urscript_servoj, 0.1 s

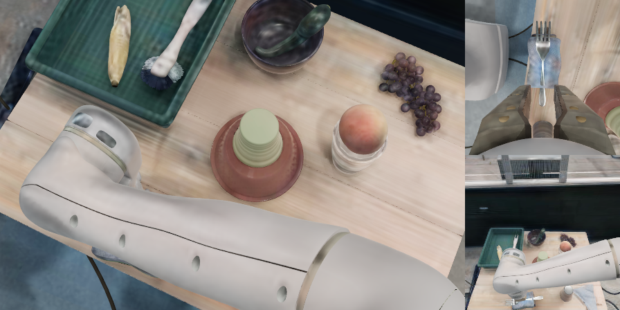R joints -14 31 86 110 -32 69 -14, 329 94 193, 0 0 -100, 99 16 0, 29. Camera 208 -121 1101, 29 13 -95, 41 -91 0
servoj([-0.2467, 0.5481, 1.5089, 1.9249, -0.5536, 1.2045, -0.2365])
rq_move(207)

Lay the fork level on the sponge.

halt
